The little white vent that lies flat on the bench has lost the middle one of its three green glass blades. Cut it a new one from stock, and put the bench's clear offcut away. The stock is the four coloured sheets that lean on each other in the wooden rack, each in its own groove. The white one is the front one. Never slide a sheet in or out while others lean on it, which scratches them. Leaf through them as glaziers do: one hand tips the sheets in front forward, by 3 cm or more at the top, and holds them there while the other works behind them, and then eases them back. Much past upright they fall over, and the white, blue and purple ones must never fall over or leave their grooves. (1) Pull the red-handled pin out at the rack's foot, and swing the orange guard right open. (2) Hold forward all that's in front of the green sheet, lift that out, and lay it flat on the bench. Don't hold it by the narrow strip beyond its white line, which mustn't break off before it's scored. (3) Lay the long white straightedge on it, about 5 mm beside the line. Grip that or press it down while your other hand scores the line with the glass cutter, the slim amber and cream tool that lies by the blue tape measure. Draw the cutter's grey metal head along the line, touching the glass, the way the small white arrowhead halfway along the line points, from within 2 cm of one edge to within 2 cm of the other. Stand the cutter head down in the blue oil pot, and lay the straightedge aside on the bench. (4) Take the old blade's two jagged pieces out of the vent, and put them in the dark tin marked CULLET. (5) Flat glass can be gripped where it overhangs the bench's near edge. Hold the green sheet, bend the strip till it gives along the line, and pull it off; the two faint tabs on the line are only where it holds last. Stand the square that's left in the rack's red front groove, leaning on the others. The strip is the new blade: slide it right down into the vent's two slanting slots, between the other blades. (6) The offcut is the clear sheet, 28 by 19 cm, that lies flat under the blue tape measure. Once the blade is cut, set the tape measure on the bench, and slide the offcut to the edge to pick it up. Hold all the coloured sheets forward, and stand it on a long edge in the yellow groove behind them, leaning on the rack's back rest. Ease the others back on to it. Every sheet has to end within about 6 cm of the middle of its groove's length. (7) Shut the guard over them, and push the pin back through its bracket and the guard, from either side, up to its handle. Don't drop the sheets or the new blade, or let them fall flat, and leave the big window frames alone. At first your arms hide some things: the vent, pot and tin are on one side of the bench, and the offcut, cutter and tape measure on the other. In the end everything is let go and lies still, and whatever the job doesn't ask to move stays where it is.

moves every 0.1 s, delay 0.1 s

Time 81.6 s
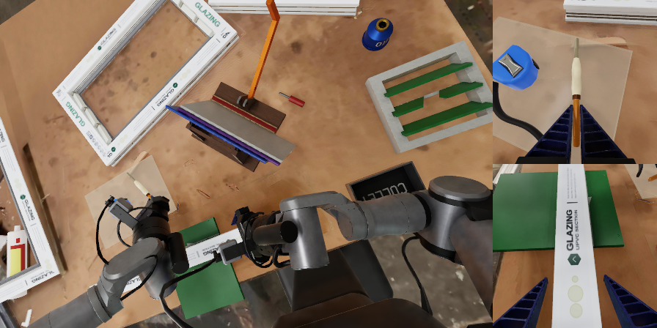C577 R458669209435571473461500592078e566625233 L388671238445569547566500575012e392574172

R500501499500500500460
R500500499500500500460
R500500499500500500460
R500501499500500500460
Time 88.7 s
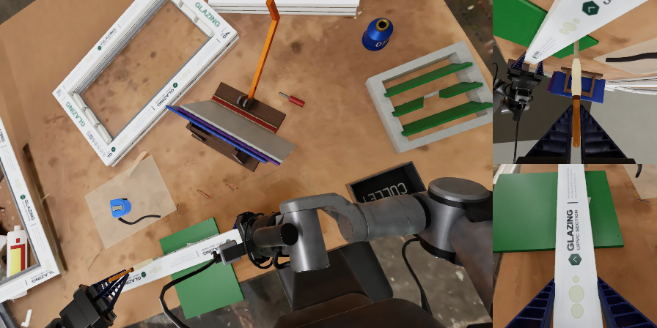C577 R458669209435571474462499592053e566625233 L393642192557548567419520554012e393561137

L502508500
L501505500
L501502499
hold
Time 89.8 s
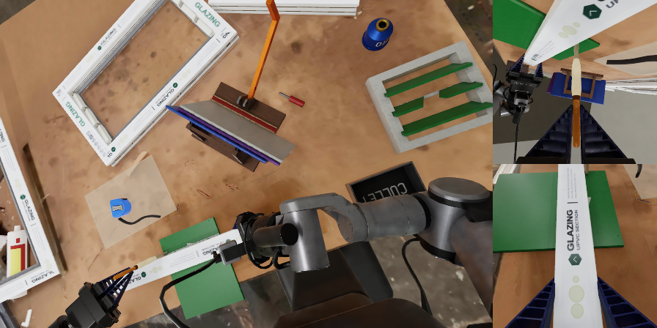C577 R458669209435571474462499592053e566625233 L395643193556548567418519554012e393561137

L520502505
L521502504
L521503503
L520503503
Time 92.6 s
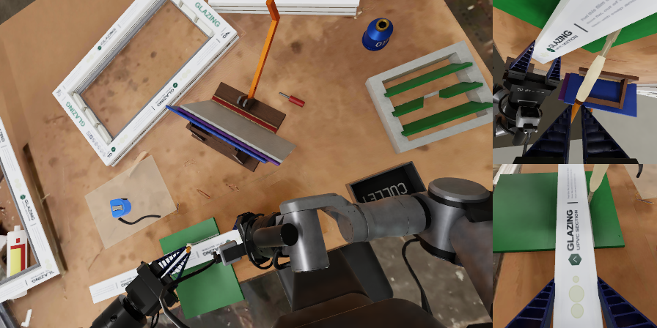C577 R458669209435571474462499592053e566625233 L433645208556549567418520554015e394551138

L502498501
L502498501
L502498501
L501498501
L501498501
L501498501
L501498500
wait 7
R500500501500500500523
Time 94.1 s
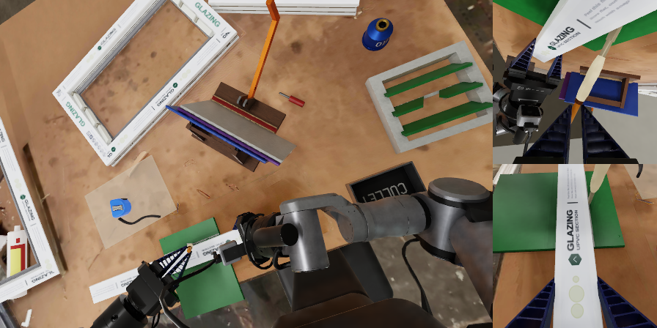C577 R458669209435571474462499592053e566625233 L434644208557548567419520554015e394551138

R500500501500500500523
R500500501500500500519
hold
hold
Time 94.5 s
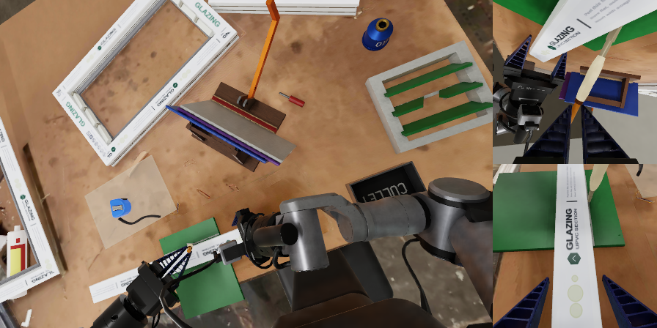C577 R458670209435571474462500592074e566625233 L434644208557548567419520554015e394551138

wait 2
R498486500500500501500
R497473500499500502500
R487474500497500508467
R480483500496500513467
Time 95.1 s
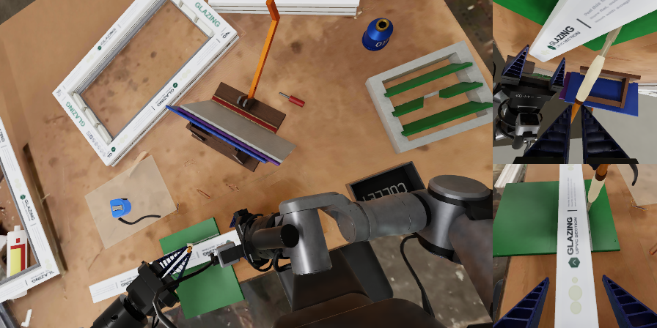C577 R457663209433569472462500592068e565624233 L434644208557548567419520554015e394551138

R478493501495501514480
R476495501494501515500
R486499501496501508500
R489500501497501506500
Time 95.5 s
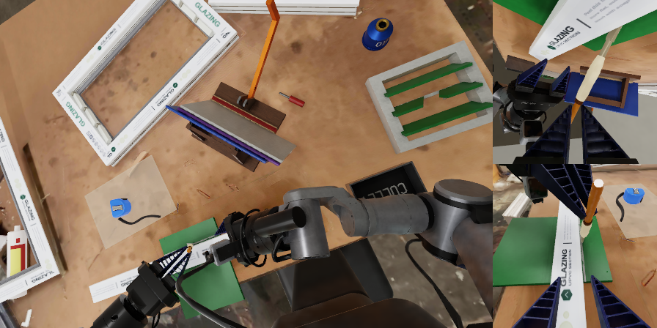C577 R448659208421552468462498592042e567625232 L434644208557548567419520554015e394551138

R484496499496501510500
R485498499496501509500
R492501499497500504500
R493500499498500504500
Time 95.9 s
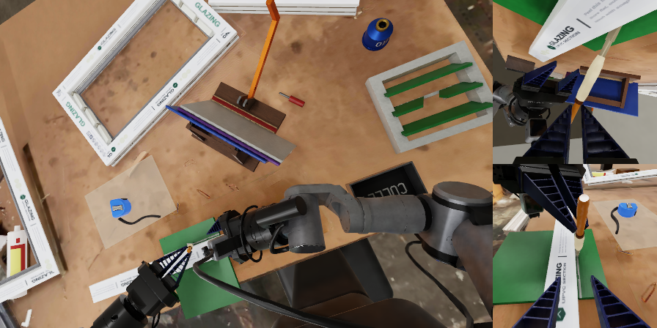C577 R442658209415541467463499593042e567625231 L434644208557548567419520554015e394551138

R491498499498500505500
R492499499498500505500
R493499500499500504500
R494500499499500503500
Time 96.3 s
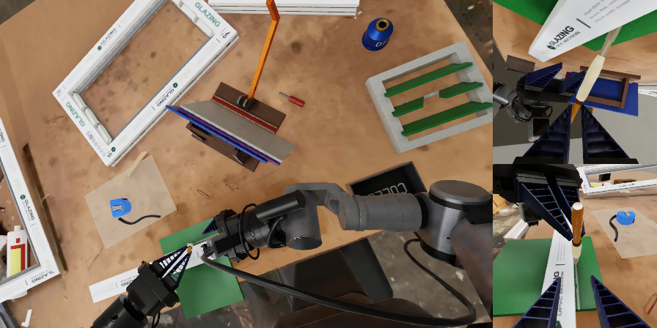C577 R439657209412534466463499593042e566625232 L434644208557548567419520554015e394551138

R494499498499500504500
R494499499499500504500
R495500499
R497500499
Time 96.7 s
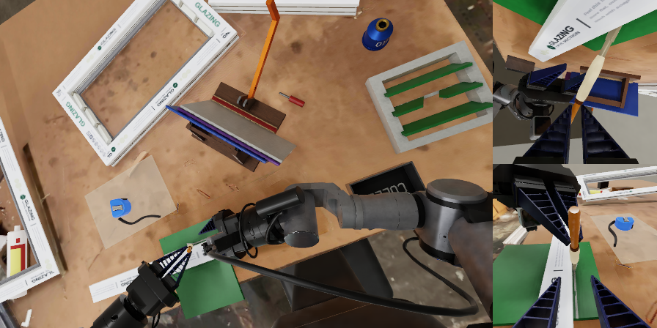C577 R437656209411529466464498593042e565625232 L434644208557548567419520554015e394551138

Re499498505
Re500497505
hold
hold
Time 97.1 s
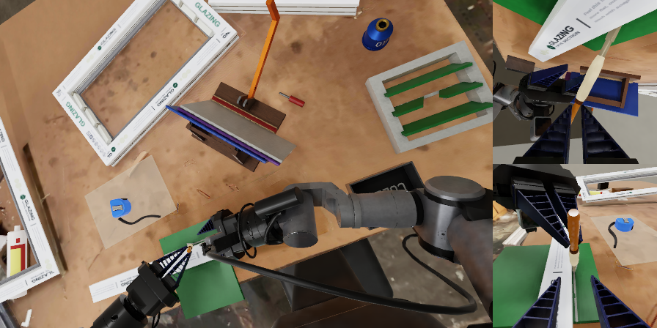C577 R436656208411529465463498593042e564625233 L434644208557548567419520554015e394551138

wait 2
R493500497
R487500494
R486499493
R490500495
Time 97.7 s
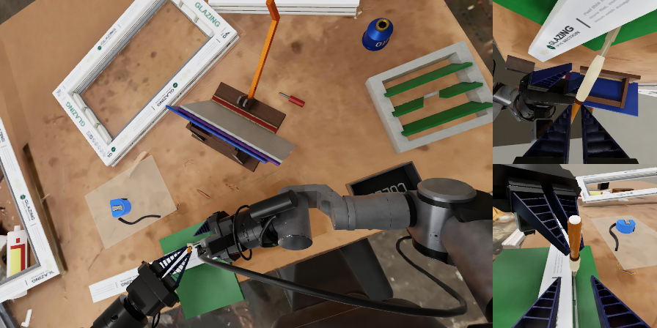C577 R433656207411529466464498593042e561625232 L434644208557548567419520554015e394551138

R492500496
R492500497e492498504
R493500497e493497506
R494500497
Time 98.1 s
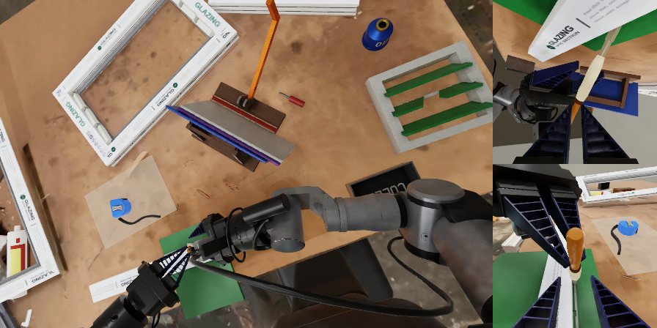C577 R430656206411529466464498593042e558625232 L434644208557548567419520554015e394551138

R494500496
R494499497
R495499498
R498500499
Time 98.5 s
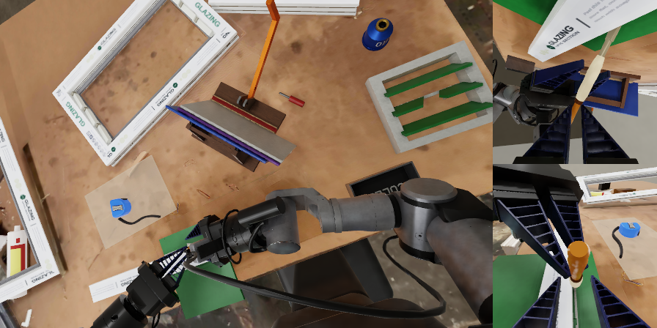C577 R427656205411529466464498593042e556625232 L434644208557548567419520554015e394551138

hold
R500500499499500501460e499498504
R500500499499500501460e499498504
R500501500500499500473
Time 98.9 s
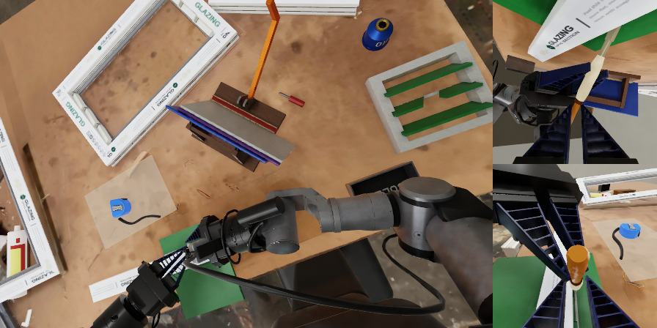C577 R427656205410528465464499593019e555625233 L434644208557548567419520554015e394551138

R500500500500500500491
R500500500501500500491
R500500500500500500491
hold
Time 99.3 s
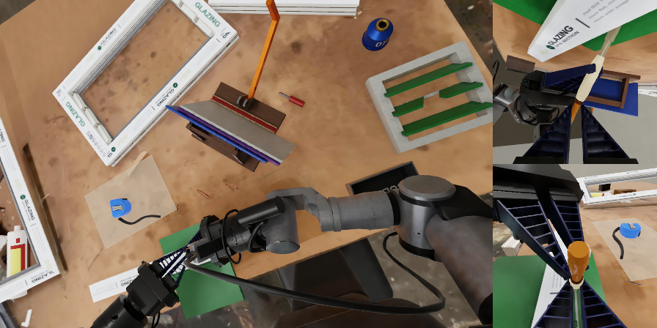C577 R427656204410528465463499593010e555624234 L434644208557548567419520554015e394551138

hold
hold
hold
L500500501499500500521
L500500501499500500521
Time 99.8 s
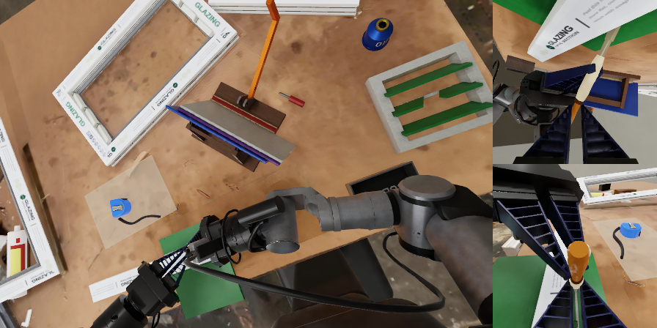C577 R427656204411528465463499593010e555624234 L434644208557549567419521554017e394550138

L500500500500500501516
hold
hold
hold
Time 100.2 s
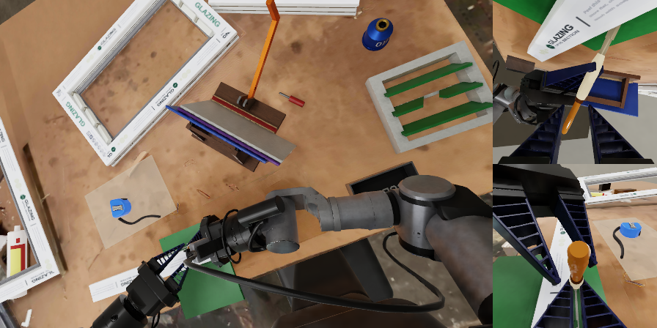C577 R427656204411528465463499593010e555624234 L434644208557549567419520554034e394550139

hold
L493494494500502501500
L486487487500504502500
R499493501501500497491 L485489489500507505500
R499486502503500494491 L488492495499509506500
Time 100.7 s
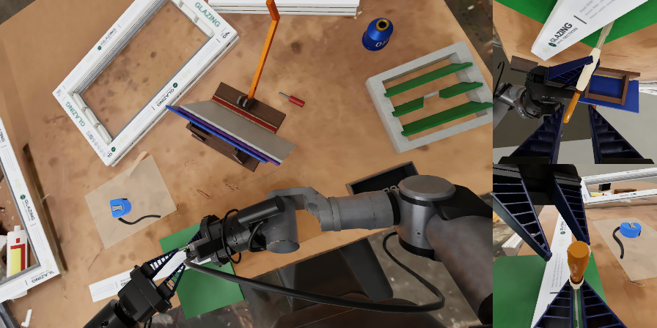C577 R427656205411529465463499593010e555624234 L431641205558550564420519558034e395546140

R499484502503500492491 L490490501500511507500
R500489501503500489491e486495507 L489489502501513509500
R499491501505500487491e479490514 L489489502501514509500
R499490501506499487491 L489490503500513509500
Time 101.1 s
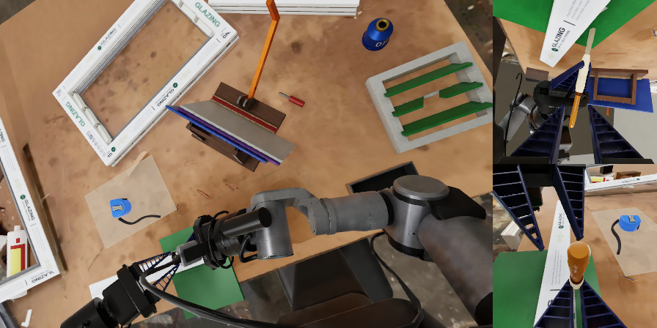C577 R428653206417545467463500593010e551624234 L427637204563557553430512570034e396540142

R499492500504499492491 L493494503500508506500
R499494501503500494491 L494494503501507505500
R500497500503501492491e483484516 L495495501500508505500
R498494500503500493491e481481520 L493494503501507505500
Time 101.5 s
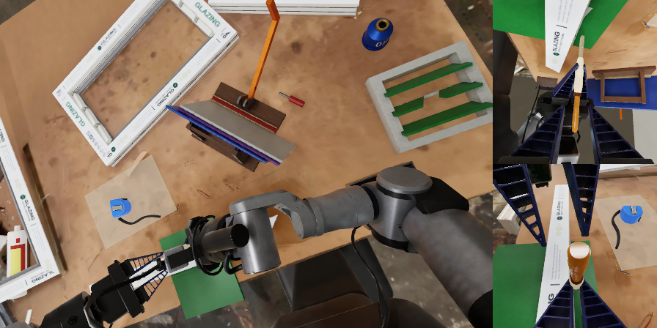C577 R427651206424557470464500593010e543620238 L425635204564563544439507579034e397537143

R500497500504499493491 L495495502501507504500
R501499500502500496491 L496497501500504503500
R500497500503500493491e483482513 L498498502
R501496502504500488491e472471516
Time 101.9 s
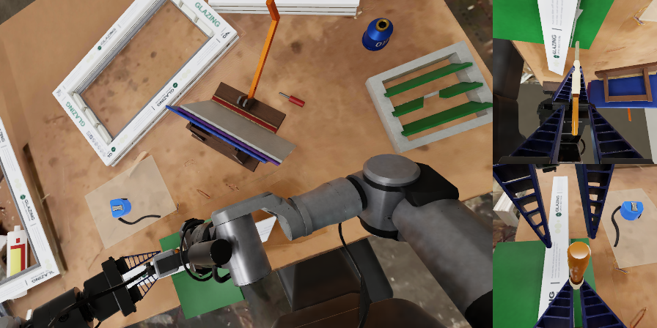C577 R428649207429565473463499593010e536614243 L423633205564566540445503583034e397536144

R499495501505499491491
R499498501502500496491
Re497494503
Re499496503
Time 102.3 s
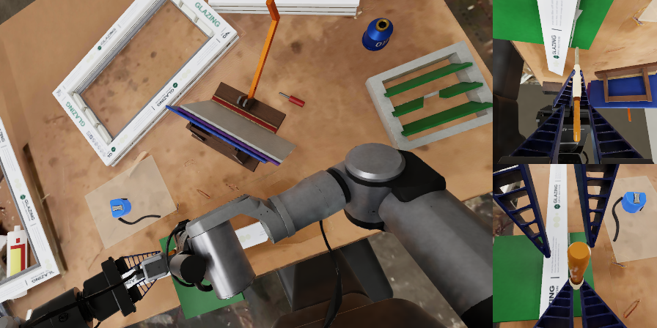C577 R427648207436573476463499593010e529607247 L423633205564566540445503583034e397536144

hold
hold
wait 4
L504502503
L508503505
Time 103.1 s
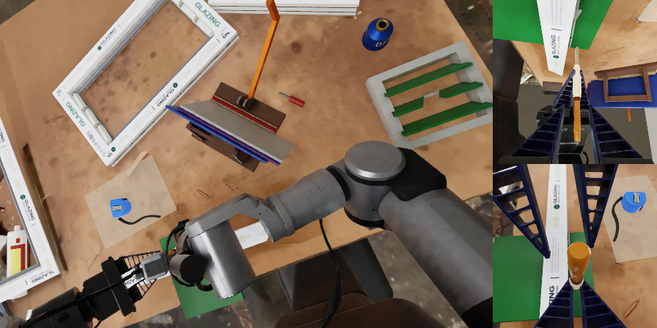C577 R427648207436573476463499593010e529606247 L423633205564566540444503583034e397536144

L510503506500501500500
L509503505
L508502505500500501500
L505502503
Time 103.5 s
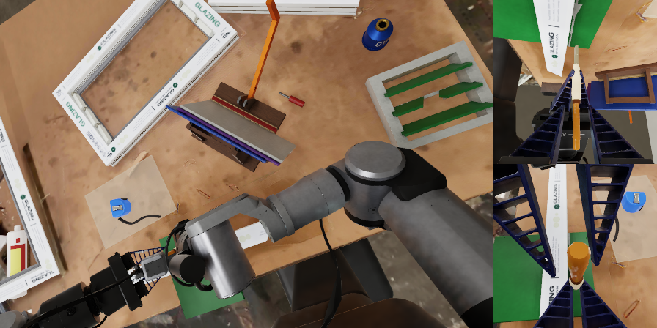C577 R427648207436573476463499593010e529606247 L426634207563567539445503583034e397537144

L504501502
L505502503
L507502504499501500500
L506502503
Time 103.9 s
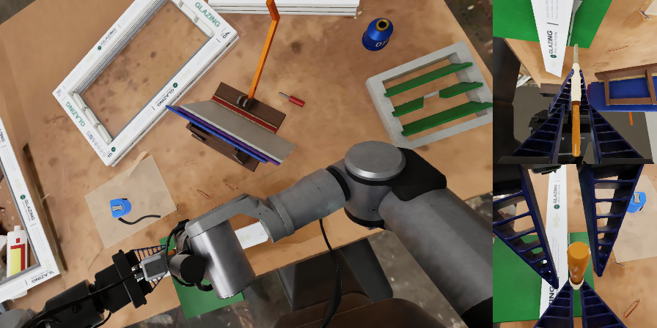C577 R427648207436573476463499593010e529606247 L428635208563568539444504583034e397537144

L503501502
hold
L501500500500500500465
L501501500500500500465
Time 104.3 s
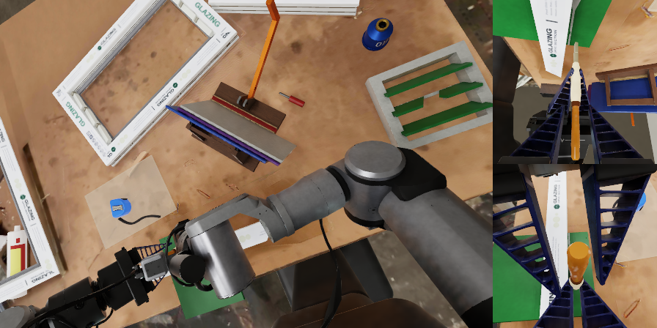C577 R427648207436573476463499593010e529606247 L429635209563568538445504583028e397538144

L501500500500500500479
L500500500500500500489
L500500500500500500489
L500500500500500500489
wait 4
R501500500500499500534
R501500500500499500534
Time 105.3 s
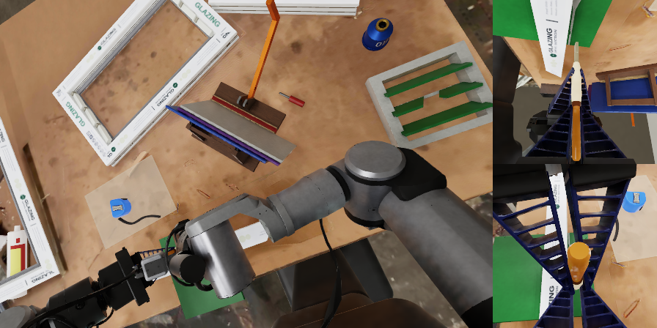C577 R427648207437573475463499593014e529606247 L429635209563568538445504583012e397538144

R500500501501500500526
R499500501501500500507
hold
hold
